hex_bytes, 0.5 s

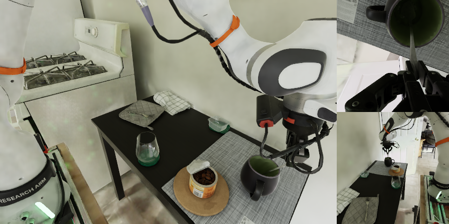R 342 355 314, 16 98 -8, 43 1 90, 14. Camera 518, 0 53 85, 100 -1 0

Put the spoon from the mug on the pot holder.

7047FC445800800800FF3
